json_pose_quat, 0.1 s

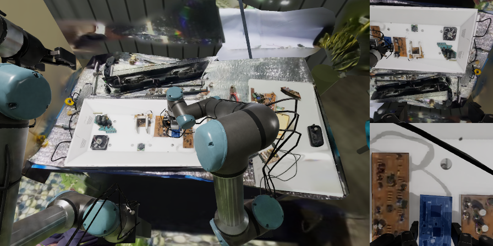R 481 36 17, 0 2 -100, 7 100 2, 53. L 369 361 593, 49 -2 -87, -1 100 -2, 88. Camera -93 6 1002, 53 -2 -85, -4 -100 0
{"right": {"position": [0.481, 0.036, 0.017], "rotation": [0.001, -0.033, -0.999, -0.010], "gripper": 0.053}, "left": {"position": [0.369, 0.361, 0.593], "rotation": [0.254, -0.005, 0.967, -0.010], "gripper": 0.088}}

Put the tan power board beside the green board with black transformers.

{"right": {"position": [0.483, 0.036, 0.066], "rotation": [-0.002, -0.033, -0.999, -0.011]}}
